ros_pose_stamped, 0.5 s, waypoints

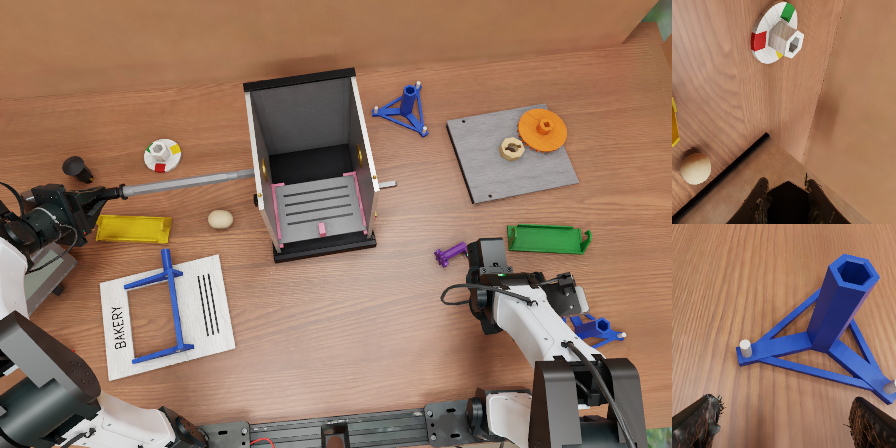R 169 -394 69, -4 -78 -62, -100 0 7, 58. L 426 379 160, 68 -45 -58, 67 5 74, 18. Camera 54 -9 947, 34 -2 -94, -9 -100 -1
right_pose: {position: {x: 0.1688, y: -0.3941, z: 0.0693}, orientation: {x: 0.647, y: -0.625, z: 0.286, w: 0.330}}
right_gripper: {position: 0.0576}
left_pose: {position: {x: 0.4261, y: 0.3787, z: 0.1596}, orientation: {x: 0.676, y: 0.578, z: 0.123, w: 0.440}}
left_gripper: {position: 0.0181}

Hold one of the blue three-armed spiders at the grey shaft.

right_pose: {position: {x: 0.1589, y: -0.4088, z: 0.0619}, orientation: {x: 0.558, y: -0.655, z: 0.325, w: 0.392}}
right_gripper: {position: 0.0575}
left_pose: {position: {x: 0.4260, y: 0.3777, z: 0.1598}, orientation: {x: 0.676, y: 0.578, z: 0.122, w: 0.441}}
left_gripper: {position: 0.0000}
